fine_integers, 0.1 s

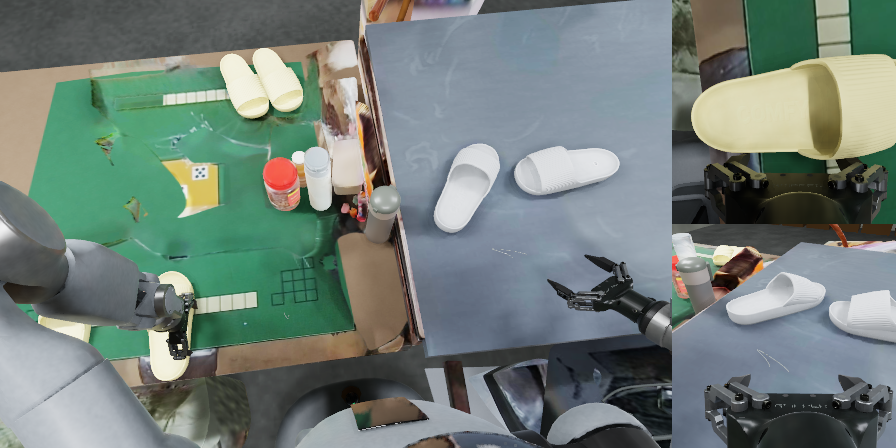R 303 -464 187, 75 31 -58, 39 -92 1, 102. L 313 368 18, -1 -1 -100, 99 -11 -1, 102. Camera 105 54 1026, 40 -6 -92, -14 -99 0
30274,-46364,18742,-25981,-5259,-13342,10180,31321,36828,1757,-23380,-20946,184,10180

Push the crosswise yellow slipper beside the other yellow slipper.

30274,-46364,18742,-25981,-5259,-13342,10180,32351,40173,1752,-23306,-21050,23,10180
